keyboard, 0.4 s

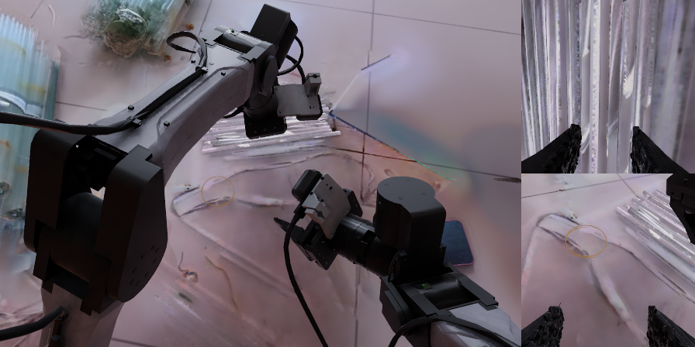R 60 492 168, -67 51 54, 59 -8 81, 54. L 32 539 356, 22 94 25, 14 22 -97, 34. Camera 581, 2 91 42, 100 -2 0

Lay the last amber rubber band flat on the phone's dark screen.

R> a5 f2 w3 k2 l2 z26 L> a37 r35 s22 k1 q5 l1 z60
